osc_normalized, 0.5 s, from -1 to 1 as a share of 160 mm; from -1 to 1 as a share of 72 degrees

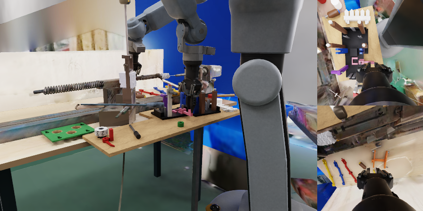R 649 -170 99, 26 -21 -94, 61 79 -1, 28. L 236 45 56, 1 1 -100, -82 58 0, 18. Camera -71 926 307, 44 -86 -25, -89 -45 0

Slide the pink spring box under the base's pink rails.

[0.070, -0.023, -0.101, 0.010, 0.010, -0.026, 0.47, -0.002, 0.001, 0.000, 0.000, 0.000, 0.000, 1.00]
